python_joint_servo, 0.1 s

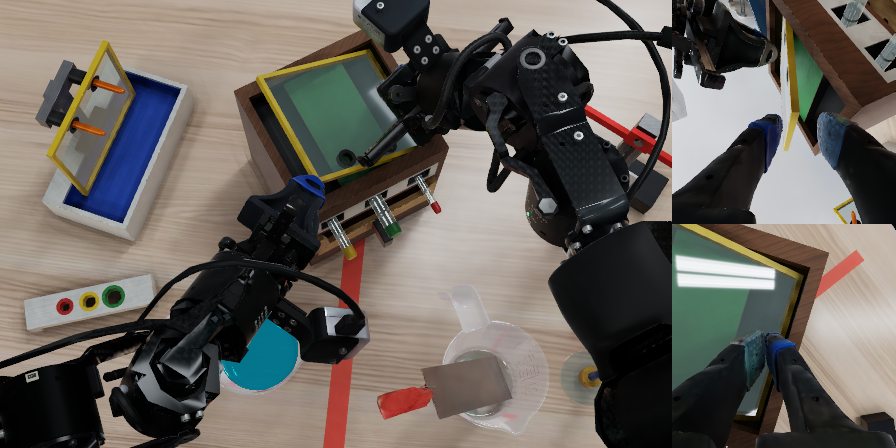R joints 63 12 -63 40 51 28 -45, 453 -14 166, 35 46 -82, 80 -60 1, 0. L joints -28 -41 69 109 45 -19 40, 338 39 196, 85 -32 -42, -30 35 -89, 23. Camera 132 -12 818, 28 4 -96, 13 -99 0
right.servo_j([1.102, 0.205, -1.094, 0.700, 0.898, 0.491, -0.778])
right.gripper.move(0.000)
left.servo_j([-0.485, -0.713, 1.205, 1.896, 0.785, -0.335, 0.700])
left.gripper.move(0.023)

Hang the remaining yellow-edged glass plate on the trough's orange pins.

left.servo_j([-0.505, -0.703, 1.196, 1.850, 0.769, -0.313, 0.651])
left.gripper.move(0.022)
